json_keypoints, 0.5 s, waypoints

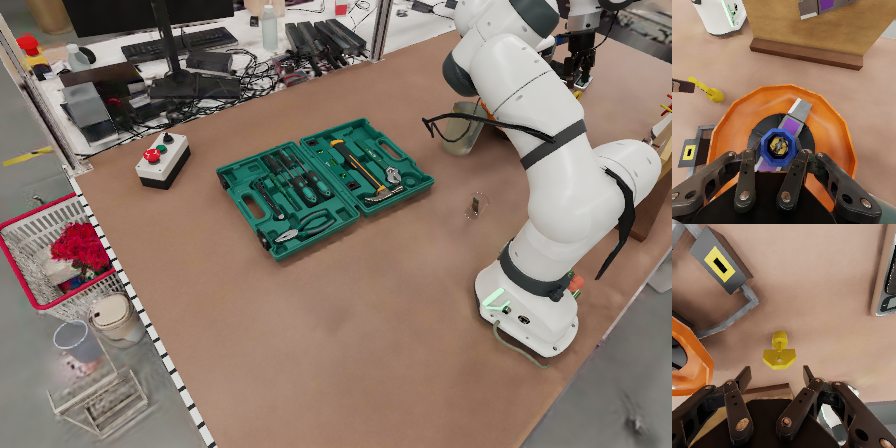R 327 -327 117, -46 3 -89, -9 -100 1, 83. L 364 -66 124, -45 -19 -87, -38 92 -1, 55. Camera -51 1145 757, 46 -46 -76, -63 -77 8
{"right": {"points": [381.8, -330.1, 223.5, 331.5, -275.2, 116.2, 322.3, -377.9, 117.5]}, "left": {"points": [417.0, -42.8, 228.7, 349.2, -31.4, 123.5, 377.8, -100.3, 124.0]}}

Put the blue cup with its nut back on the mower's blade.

{"right": {"points": [381.7, -330.4, 223.8, 331.5, -275.4, 116.5, 322.2, -378.1, 117.8]}, "left": {"points": [417.1, -43.6, 214.4, 357.2, -51.1, 109.3, 370.2, -82.6, 109.7]}}
